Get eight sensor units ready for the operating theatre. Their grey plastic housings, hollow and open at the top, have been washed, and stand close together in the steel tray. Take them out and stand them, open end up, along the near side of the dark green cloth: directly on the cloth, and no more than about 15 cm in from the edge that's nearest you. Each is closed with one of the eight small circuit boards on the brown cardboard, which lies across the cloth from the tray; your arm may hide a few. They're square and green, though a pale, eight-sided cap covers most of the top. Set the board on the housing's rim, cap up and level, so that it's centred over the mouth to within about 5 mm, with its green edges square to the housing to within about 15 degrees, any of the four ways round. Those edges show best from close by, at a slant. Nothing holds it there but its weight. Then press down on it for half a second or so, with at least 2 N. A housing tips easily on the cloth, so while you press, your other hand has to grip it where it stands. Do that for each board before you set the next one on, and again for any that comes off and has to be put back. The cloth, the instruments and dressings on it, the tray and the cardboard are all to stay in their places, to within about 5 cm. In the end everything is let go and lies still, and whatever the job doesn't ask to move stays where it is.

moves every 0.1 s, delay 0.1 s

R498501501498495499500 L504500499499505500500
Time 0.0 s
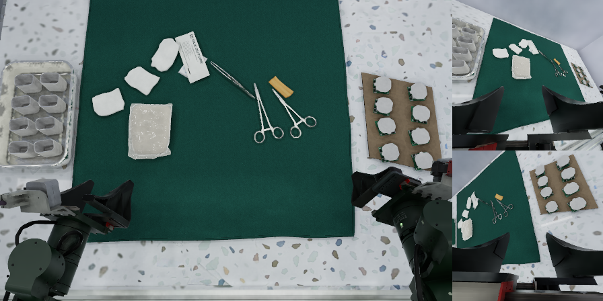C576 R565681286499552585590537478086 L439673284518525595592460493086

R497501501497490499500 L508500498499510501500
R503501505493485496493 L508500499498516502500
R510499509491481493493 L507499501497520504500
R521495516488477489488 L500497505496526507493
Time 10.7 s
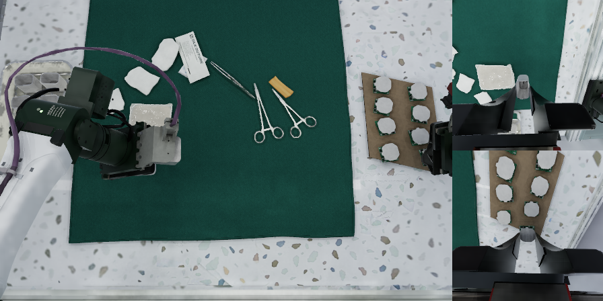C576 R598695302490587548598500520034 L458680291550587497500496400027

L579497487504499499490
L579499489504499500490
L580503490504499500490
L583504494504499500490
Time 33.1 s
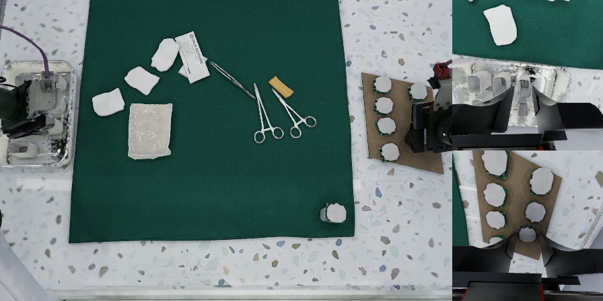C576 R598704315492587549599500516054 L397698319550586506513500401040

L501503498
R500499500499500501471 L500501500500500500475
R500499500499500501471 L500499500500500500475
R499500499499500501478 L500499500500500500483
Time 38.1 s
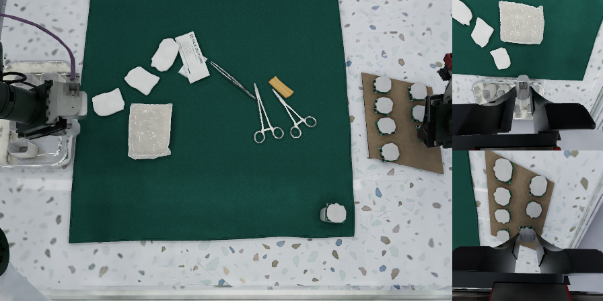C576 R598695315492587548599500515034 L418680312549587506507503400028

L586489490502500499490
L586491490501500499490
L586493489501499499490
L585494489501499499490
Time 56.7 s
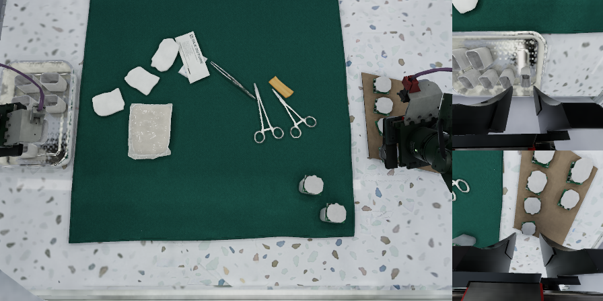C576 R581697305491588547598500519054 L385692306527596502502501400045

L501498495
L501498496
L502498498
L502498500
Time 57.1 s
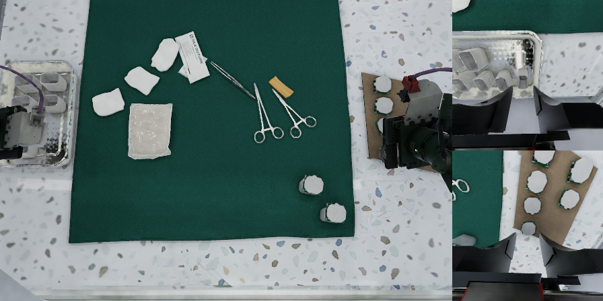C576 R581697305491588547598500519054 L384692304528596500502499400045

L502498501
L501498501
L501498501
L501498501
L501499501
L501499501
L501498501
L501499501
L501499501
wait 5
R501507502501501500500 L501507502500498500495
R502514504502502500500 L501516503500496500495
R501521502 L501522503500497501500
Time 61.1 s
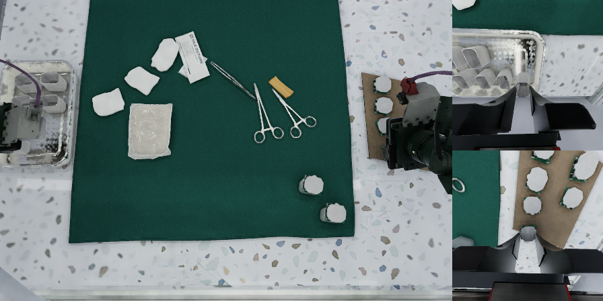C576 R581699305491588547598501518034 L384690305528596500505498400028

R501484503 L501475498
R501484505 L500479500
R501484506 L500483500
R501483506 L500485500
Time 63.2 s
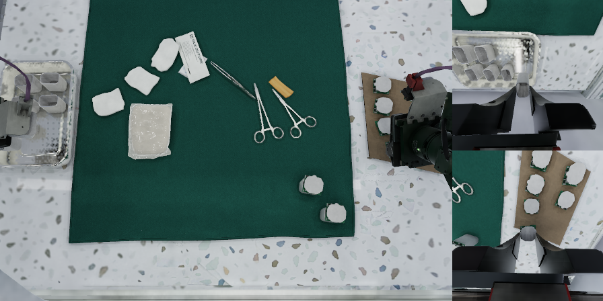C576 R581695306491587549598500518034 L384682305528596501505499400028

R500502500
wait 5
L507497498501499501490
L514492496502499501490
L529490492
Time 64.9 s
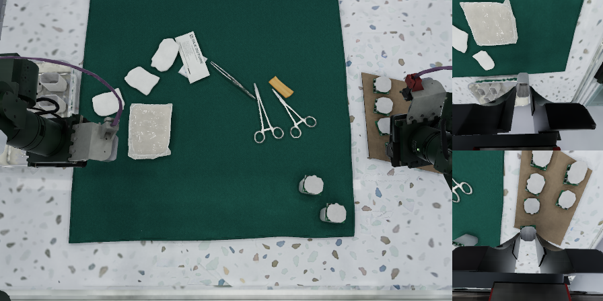C576 R581695306491587549598500518034 L424676296526596501495502400028

L582509481498495499490
L582510480498495499490
L581510480499495499490
L580512479499495500490
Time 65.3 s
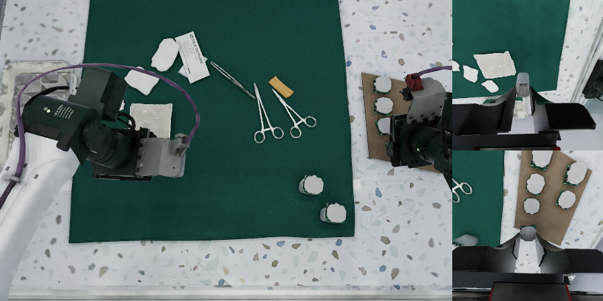C576 R581695306491587549598500518034 L452676290528596498490501401028

L579514480498495501490
L579517482498495502490
L580518487499495502490
L581516489501495502490
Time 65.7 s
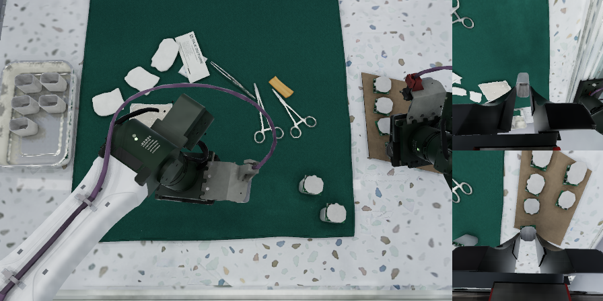C576 R581695306491587549598500518034 L478678281528596494485498401028

L582513489502496502490
L583513489502497501490
L583514488502497501490
L574519487501497502490
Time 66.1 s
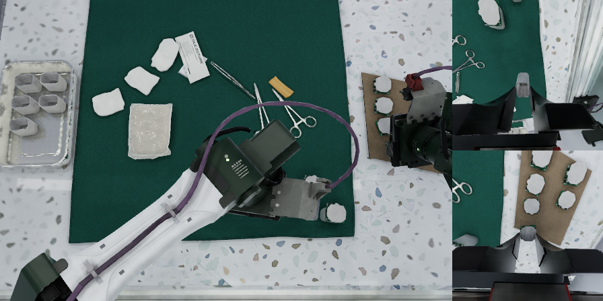C576 R581695306491587549598500518034 L505681276528596494481499402028

L566523486501497504490
L550531487501496504490
L538537490501496504490
L521539494501495504490
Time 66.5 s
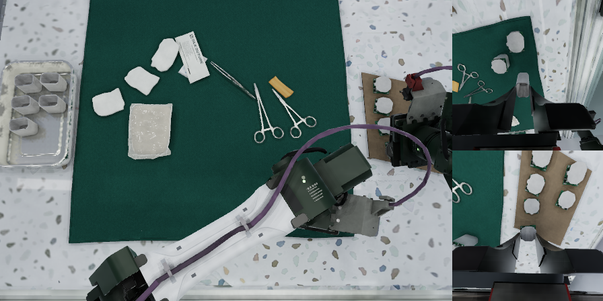C576 R581695306491587549598500518034 L527686270529596493479500402028

L516537500502495502490
L510531504503496501490
L506528505503497500490
L502526503502497502490
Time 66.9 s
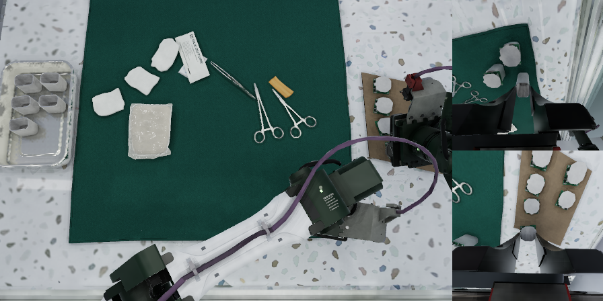C576 R581695306491587549598500518034 L531693269528596493480499402028

L500524502501497503490
L501518502502497502490
L501517502502498502490
L501517502502498502490
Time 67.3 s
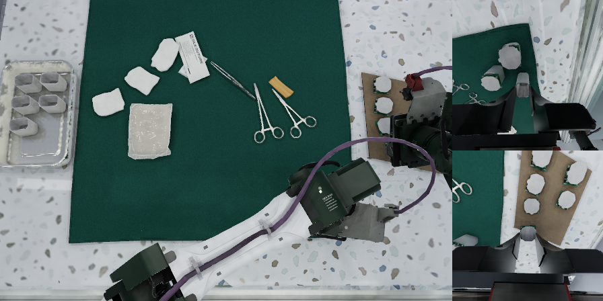C576 R581695306491587549598500518034 L532695269528596493480499402028

L500517502501498502490
L499516501501498503527
L499513500500498502527
L499507500500499501523
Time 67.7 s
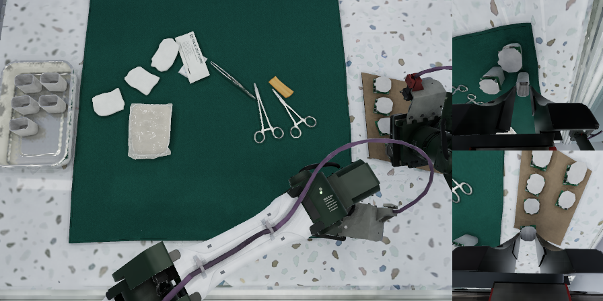C576 R581695306491587549598500518034 L532698269527596495482500402041

hold
L501497501
L501496501
L500497500
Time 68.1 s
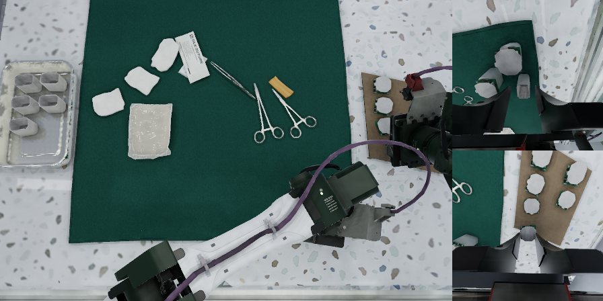C576 R581695306491587549598500518034 L531700269526596495483500402053

L503492500500500496500
L506488501500501493500
L508484501500501487500
L510476501499501482500
L513467501498502473500
L520458503498503466500
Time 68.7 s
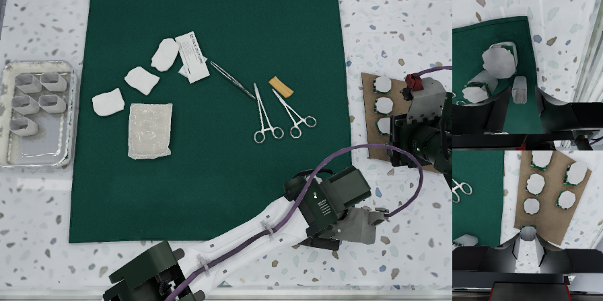C576 R581695306491587549598500518034 L530703267529595493482498402053

L519458507497503459500
L520461509497503454500
R497492495501501500490 L517470507496504452500
R494483491502503500490 L517474507496504451500
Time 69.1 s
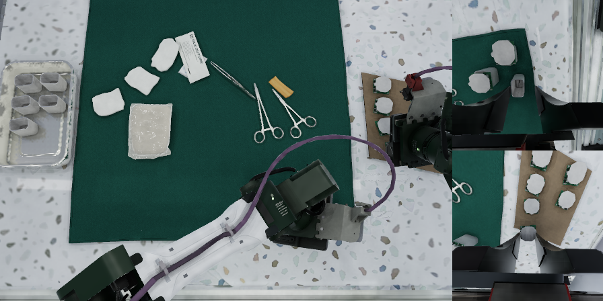C576 R581695306491587549598500518034 L529699266554583489483498402053

R487472481503506500490 L517475508497504451500
R481463470503508501490 L517473509498504452500
R470462454502510502490 L516468509499503454500
R464466442499513503490 L516463509501503455500
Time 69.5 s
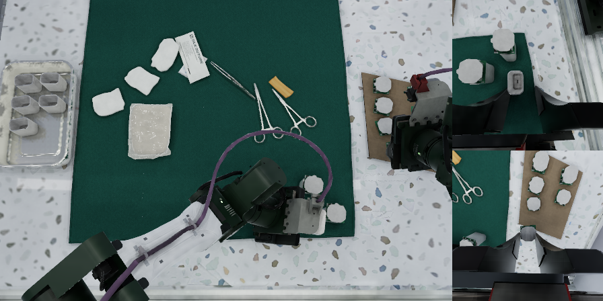C576 R577686303493584554599500513034 L527704266579560485484496401053

R463479431496517501490 L512467507501503459500
R465489427494520499490 L510473506501504463500
R468502428492521498490 L506482505500503469500
R471509432491521497490 L502487504500503473500
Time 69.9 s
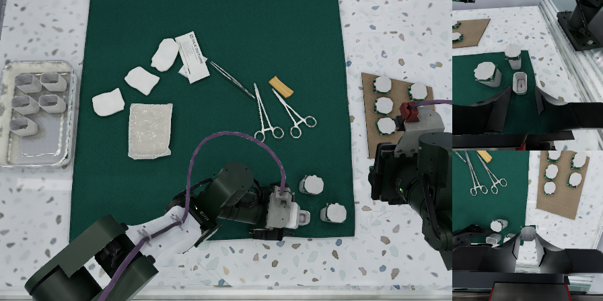C576 R563676286496582558600502505034 L528701268594531485485498401053

R473514440491520497490 L501486503501502478500
R474515447492519497490 L500486504501502481500
R470518459495516497490 L500487503501502485500
R465520468497514497490 L499491503501502489500
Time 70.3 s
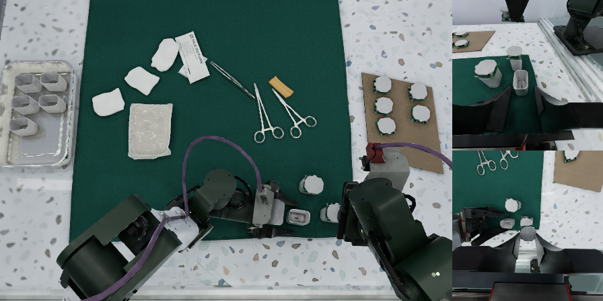C576 R548678269500585552600503496034 L529703268598515485485497401053

R465524481497511497490 L498492502501501493500
R467524491498509497490 L498491502502501495500
R477515500501507498490 L498492502502501496500
R482506505503505499490 L497494502502501497500
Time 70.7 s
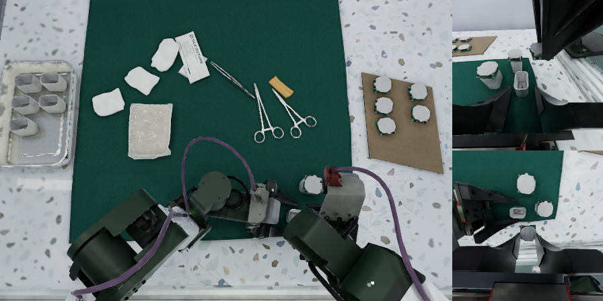C576 R536686260505589546600499491034 L529702268598509485485498401053

R488498507505503500490 L497495502501501497500
R495495507504503499490 L497496502501501498500
R500495506504502499490 L497496502
R501495505503501498490 L498499501
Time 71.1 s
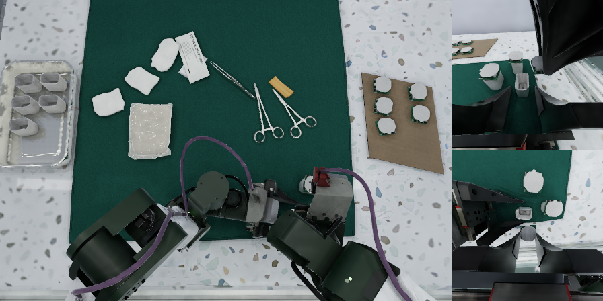C576 R532688261505589546599501488034 L529701269598508484484499401053

R502496505503501498490
R502496504503501497490
R502496503502501497490
R502497502
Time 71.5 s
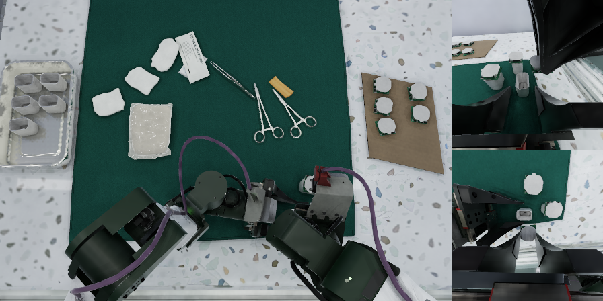C576 R531687262505588548599501488034 L528700269598507484484499401053

R503499500
R504501498
R504502497
R502501498
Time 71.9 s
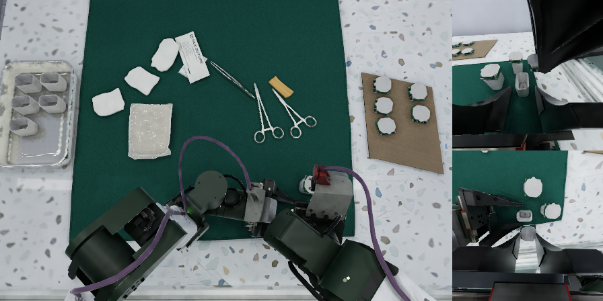C576 R532687262507587549599499487034 L528700269598507484484499401053

R501501499
hold
hold
hold
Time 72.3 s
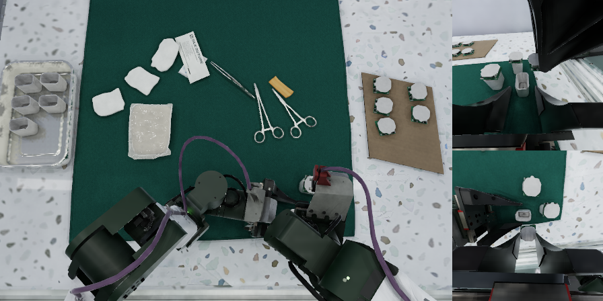C576 R532687262508587548599499487034 L528700269598507484484499401053

R496503508501498501490 L500500500500500500461
R493505516501497502490 L500500500500500500461
R492510524501497502490 L500500500500500500472
R491514529501497502490 L500500500500500500488
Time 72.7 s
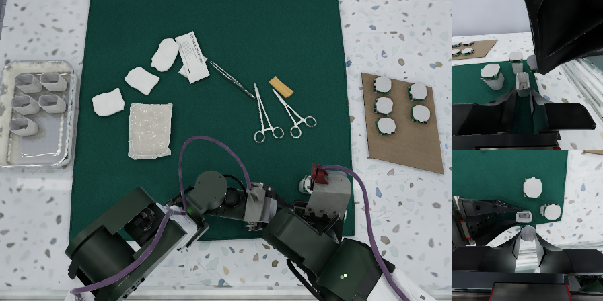C576 R532688264508587548599498488034 L528700269598507484484499401028

R492515523501497503490 L500500500500500500488
R492514514500496503490 L500500500500500500488
R492508507501496504490
R495506503500497503490
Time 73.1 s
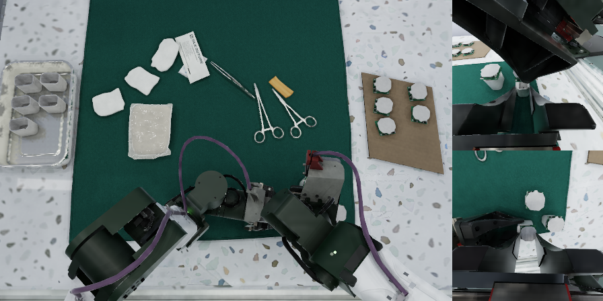C576 R531692270509587549599497488034 L528700269598507484484499401028

R498506500499498502490
R500507498498498502490
R500507498498498501490
R500507498498498501490
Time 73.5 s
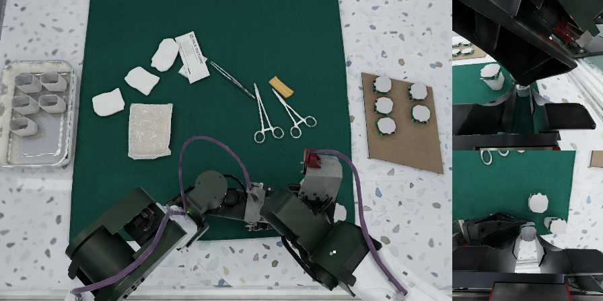C576 R530692271507586550599499488034 L528700269598507484484499401028

R500505498
R500503498
hold
hold
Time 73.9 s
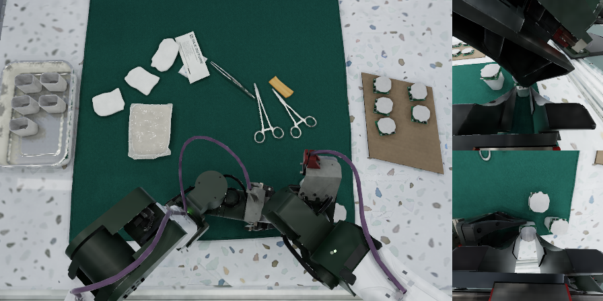C576 R530693270506587549599499490034 L528700269598507484484499401028

hold
hold
hold
R500500500500500500514
R500500500500500500513
